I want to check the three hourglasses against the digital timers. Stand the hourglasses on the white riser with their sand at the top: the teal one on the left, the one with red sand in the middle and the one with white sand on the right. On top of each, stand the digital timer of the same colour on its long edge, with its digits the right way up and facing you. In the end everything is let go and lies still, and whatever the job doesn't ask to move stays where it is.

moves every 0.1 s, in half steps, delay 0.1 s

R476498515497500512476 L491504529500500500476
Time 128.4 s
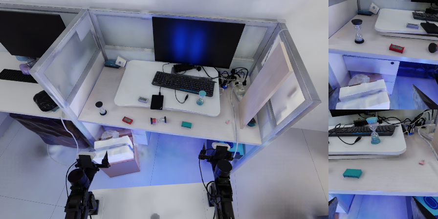C555 R564717344501526597599511496088 L413717333506527596600491496088

R450496529495502521476 L482506558500498502476
R463484526502504519486 L484488552507498504486
R466468531505510522500 L482472558515498506500
R451474534500508527500 L478482567509498504500
R454476530503506523500 L480482561509498504500
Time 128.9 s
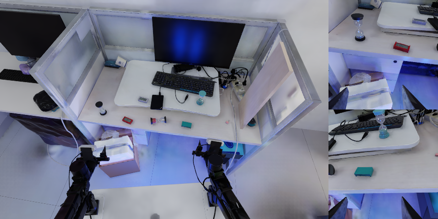C555 R554719349496533594597523496064 L410722343505533594600491498064

R455474533504508528500 L481474565513500505500
R446476537499506531500 L477484571509500504500
R456478529500506525500 L481486553507498504500
R456480529500506527500 L483484554509498504500
R447482533497506530500 L479492565505498505500
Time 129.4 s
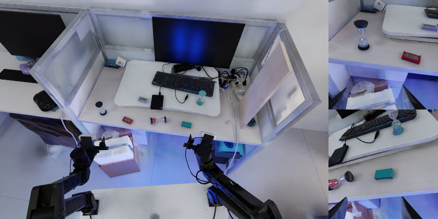C555 R542716356492535593592540493064 L406722357504531595600492498064

R438480539498506534500 L475494572503498505500
R440480537498506536500 L473494570503496505500
R444484536495506538500 L477498564503496505500
R445484534495506538500 L477498562503496505500
R445488532495504538500 L478496560503496505500
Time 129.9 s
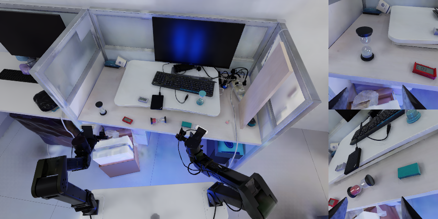C555 R528714364486537592578561488064 L401723373502531595600494500064

R448488531496504536500 L477496556501496504500
R453488532494502536500 L480500551501496504500
R456490531493502537500 L481504547499496504500
R460492530493502537500 L484506543499496504500
R463492528493504537500 L484504541499496504500
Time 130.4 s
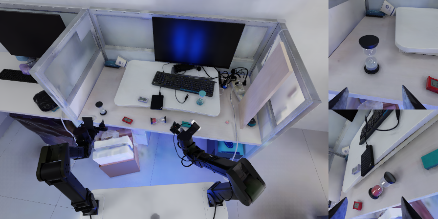C555 R518714370479538590561577482064 L398723385500531595600496501064

R467492527494504536500 L487504536499496506500
R471494526494504536500 L488502534499496506500
R484494517496502524500 L491500521
R486492515498502524500 L494502517
R486492517498502526500 L493502519500496502500
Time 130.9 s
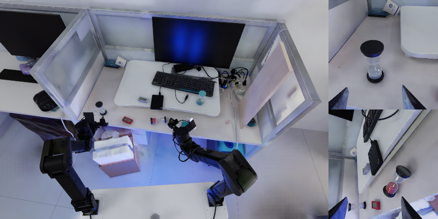C555 R511714376471537588540588476064 L396725393498532595600498503064

R486494515499502522500 L494500517
R489492514497502522500 L494500515499496504500
R489492514496502526500 L494500515
R491494514496502526500 L495500513
R491496512497500522500 L495500513501496504500
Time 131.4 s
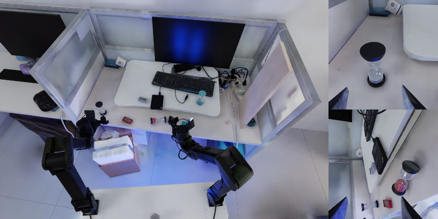C555 R508715379466535587522593471064 L395726397496533594600499505064

R491494514500500518500 L494500515
R491492512501502515500 L493498513
R494492509502502509500 L496494507
R497492505 L495494503
R499492504 L495496503
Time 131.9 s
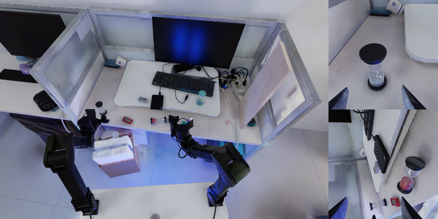C555 R507715381463533587513594470064 L395726399494533594600500506064

R499492504 L495496503
R499492504 L496496501
R500494502 L498496501
L498496501
L498496501
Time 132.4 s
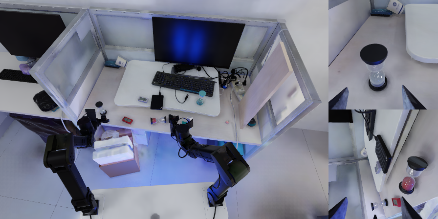C555 R507714381463532587512595470064 L395726399494533594600501506064

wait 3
L496506516
L492514533
L493520539
L495518538
L496516534
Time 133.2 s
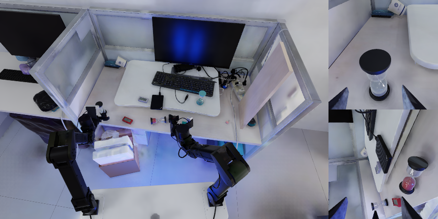C555 R507714381463532587512595470064 L393728404493532594600501507064

L499518531
L500514516
L503512515
L502510517
L502512517
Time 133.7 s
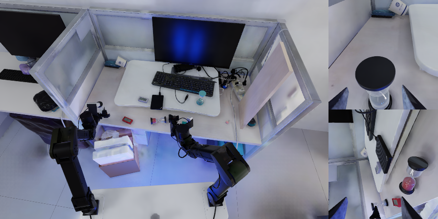C555 R507714381463532587512595471064 L392730411493532595600501507064

L501512513
L501510513
L503510513
L503510513
L503510507
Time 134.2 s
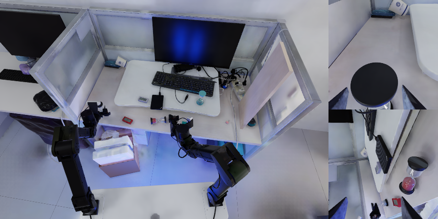C555 R507714381463532587512595471064 L392731415493532595600501507064

L501508502
L502506500498500500460
L502504500498500500460
L502504500498500500470
L504506501498500500486
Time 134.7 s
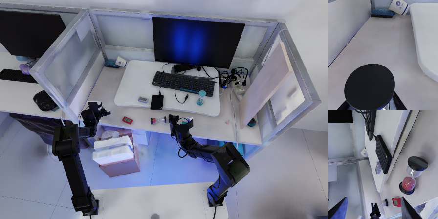C555 R507714381463532587512595471064 L392731416493532594600501507035

L502504500498500500486
L502504499498500500486
L502504499
L502504499
L502504499
L500504498
L500504498
L500504498
L502504499
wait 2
L501486488499500498490
L504468476499500494490
L535442465500498482490
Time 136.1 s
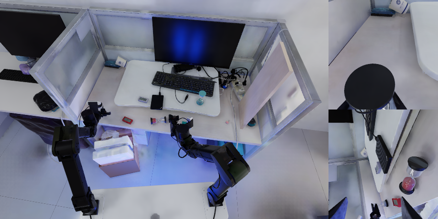C555 R507714381463532587512595471064 L393731414493535594600501507035

L562416465504496472490
L575416478509494471490
L573440486506494473490
L565458486504492476490
L536464494506494485490
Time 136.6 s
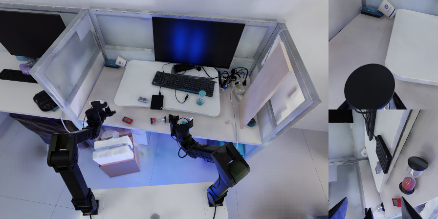C555 R507714381463532587512595471064 L408721407499538592598483509035

L540464497508494483490
L553468494507492479490
L567464493505494477490
L571464494506494475490
L569470496506492473490
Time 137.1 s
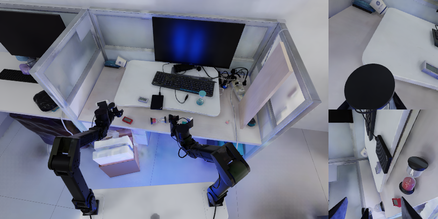C555 R507714381463532587512595471064 L422718403502540592594469512035

L558470497508490475490
L560470500508492473490
L566470499509492471490
L555472503508492473490
L557478501508490473490
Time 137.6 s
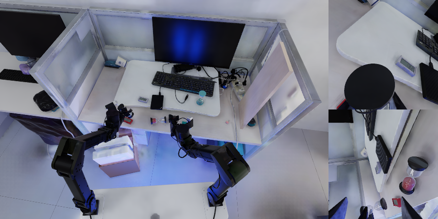C555 R507714381463532587512595471064 L438717400505541591586452516035

L566484501507490469490
L547484503506490475490
L552482504507492471490
L561484504508490467490
L542486506508492475490
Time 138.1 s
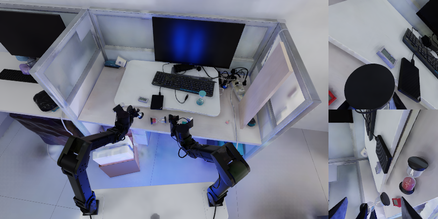C555 R507714381463532587512595471064 L451718399508541591576439520035

L549482503508494473490
L552480506508490467490
L563486502507490461490
L566488501508492459490
L557486503508490459490
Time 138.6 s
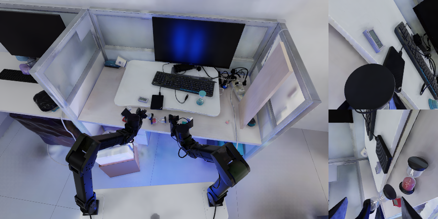C555 R507714381463532587512595471064 L466721396514540591559423525035

L552482506508488459490
L548482505506488458490
L549482503506490458490
L542480504506490456490
L538480505508490457490
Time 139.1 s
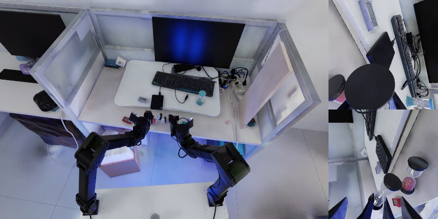C555 R507714381463532587512595471064 L477723395518538591537412530035

L523476507507492471490
L523474507507492471490
L522474509507490469490
L519480507506492473490
L517478506506494473490
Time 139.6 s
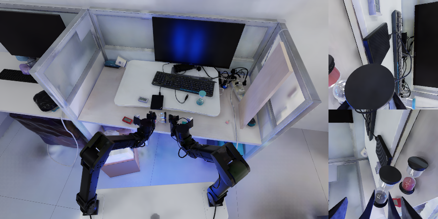C555 R507714381463532587512595471064 L484724394521534591513406532035

L515472508507492471490
L517474506507494471490
L517474506508494473490
L517474506507494477490
L515472506507494479490
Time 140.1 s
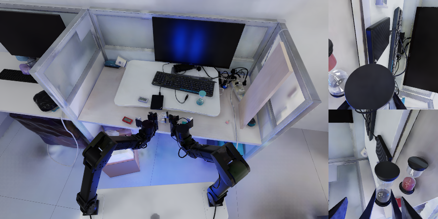C555 R507714381463532587512595471064 L488725394524532592497406533035

L510472509508496485490
L504474509508496492490
L500476508508496494490
L500476508508498494490
L502476509508498494490
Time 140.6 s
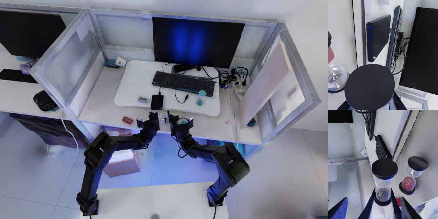C555 R507714381463532587512595471064 L489724394524531592492406533035

L502476509508498494490
L501480506507498496490
L499488504
L500494502
hold
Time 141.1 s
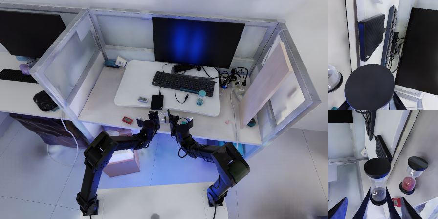C555 R507714381463532587512595471064 L489721395524527593490405530035

hold
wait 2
R489504514500496502500
R477508528499492504500
R469510534499490504500
R471510534499490504500
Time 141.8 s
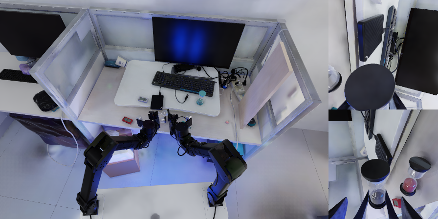C555 R505715384461532586511595470064 L489721395524527593490405530035

R476508531500494502500
R479508528
R486504517
R488506516
R488504518
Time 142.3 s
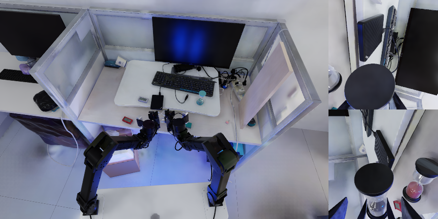C555 R501717390459532585511595470064 L489721395524527593490405530035

R488504516
R489504514
R491504514
R491504514
R491504514
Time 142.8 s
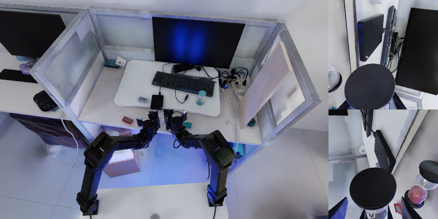C555 R499719394459532585511595470064 L489721395524527593490405530035

R492504508
R495502505
R495500503500498500460
R496500501500498500460
R498500501500498500470
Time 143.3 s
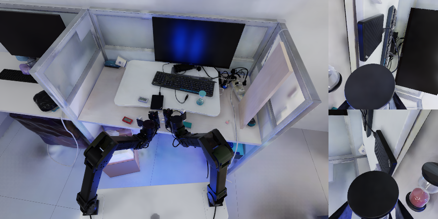C555 R498719395458532585511595470042 L489721395524526594490405529035

R498500501500498500486
R496500501500498500486
R498500501500498500485
hold
hold
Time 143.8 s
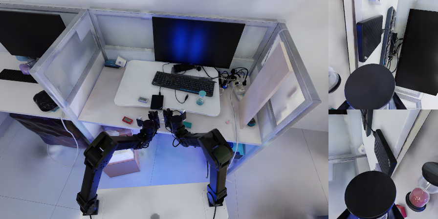C555 R498719395458532585511595470034 L489721395523526594489405529035

hold
L500502498498502500530
L500502498498502500530
L498502500498500500522
L496500499
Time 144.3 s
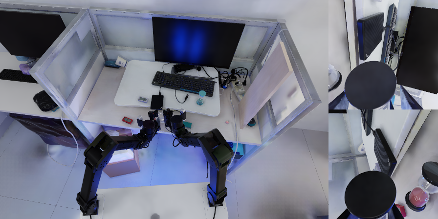C555 R498719395457532584512595470034 L490721395525527593490405530062

R515492487502500492490 L496498501
R531486474504500484490 L496498501
R554478480505502479490 L493494486
R572478492505502477490 L488490471
R575484497505502479490 L490486463
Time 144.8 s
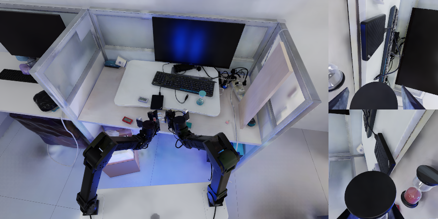C555 R502717392459534585519594472034 L489722394524528593490405531063

R573486503503500478490 L486484464505502505519
R570486506504498476490 L479484466506504512519
R566488509503498478490 L478486472507504514510
R565490511504498476490 L468492495507508522500
R567490514504496474490 L460498513508510529500
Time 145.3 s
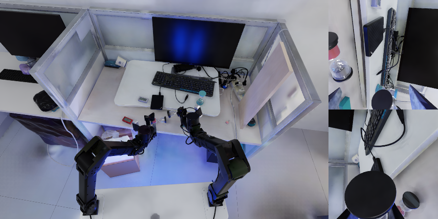C555 R522713394468538587536590474034 L484719385525528593497404529082

R558486514505498479490 L462500520508512529500
R558484516505498479490 L465502525507514530500
R563486519506496475490 L466504529509516533500
R552488516505496479490 L476502523508514527500
R554488517505498477490 L475504527507514530500
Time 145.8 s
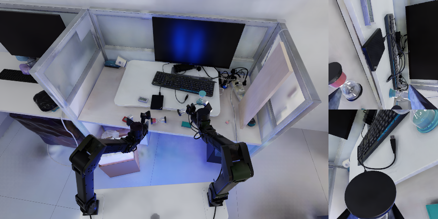C555 R538711399474541587552582477034 L475720390526529592521405524082

R557488520506498475490 L472506532508516535500
R545490517505498481490 L482508525506512528500
R549494518505498479490 L480514526507512532500
R555496519504496472490 L478514532508516537500
R564494523505498468490 L475514537508518543500
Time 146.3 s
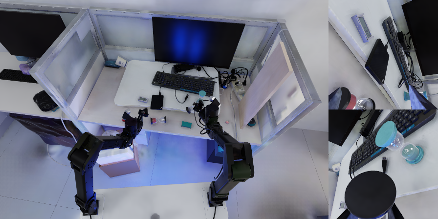C555 R550709403480542589566573481034 L469721396528530591543411516082

R564494523506498466490 L471512538508518545500
R558498524506498466490 L480514534508520545500
R556498523506498466490 L482516533508520545500
R553500521506498466490 L482516533508518545500
R551498520508498467490 L484514531509518547500
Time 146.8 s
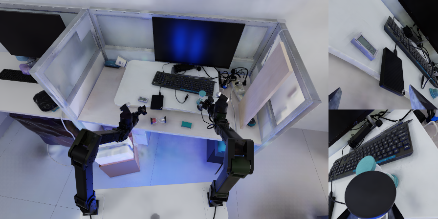C555 R566709408490542590582554483034 L462723405529533590571429503082

R546498521508500467490 L489514530509520547500
R544498521510500465490 L489516528508520545500
R541498520510500465490 L492514527508518545500
R537500517510500467490 L493514523508518545500
R524496512507500479490 L499510514505512530500
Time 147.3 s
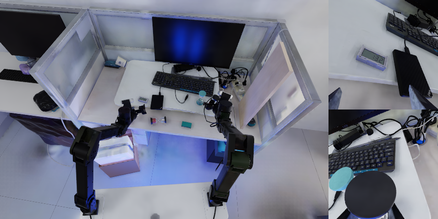C555 R576710412500540592594532486034 L458725412529536589590457488082

R520496511507500477490 L499510512506512528500
R518498510508500475490 L499510514507514530500
R519500508507500479490 L499508514506512528500
R515502506507500481490 L499508512504512528500
R514506503507502479490 L502508511506512528500
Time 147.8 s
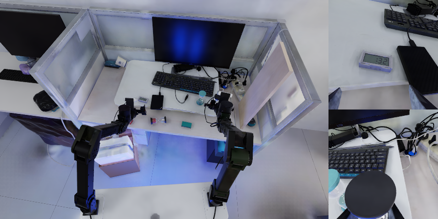C555 R580711415505536593598516489034 L458726415528539588595479479082

R512508503507502479490 L500508510506512528500
R510508502507502481490 L500510510504510526500
R508508502506500485490 L501508513505510524500
R506506501503502488490 L502508511504508517500
R504502501503502495490 L501506506502504511500
